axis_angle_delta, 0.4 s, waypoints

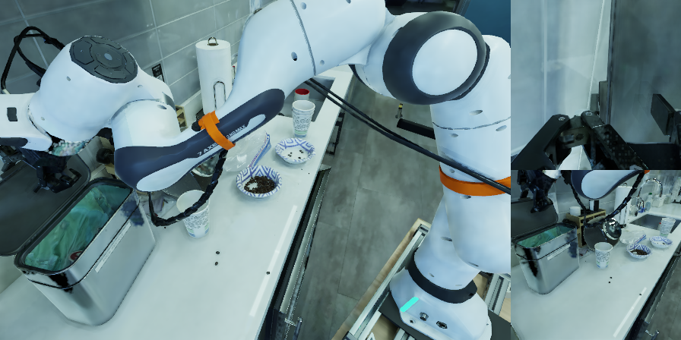R 626 568 309, 61 42 -67, -55 -38 -74, 55. Camera 52 538 650, 54 -54 -64, -71 -71 0

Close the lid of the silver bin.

position: -5.4 -3.7 -0.4; rotation: 0.11 0.50 -0.86 0.8; gripper: 5.4
